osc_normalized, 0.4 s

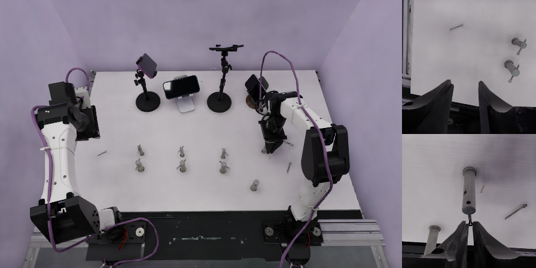R 292 -252 70, -1 1 -100, 10 -100 -1, 5. L 266 372 222, 49 10 -87, 21 -98 0, 30. Camera -183 13 960, 52 0 -85, 0 -100 0

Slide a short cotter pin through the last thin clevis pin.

[0.006, 0.005, 0.001, -0.008, -0.003, 0.000, 1.00, 0.000, 0.000, 0.000, 0.000, 0.000, 0.000, 0.30]
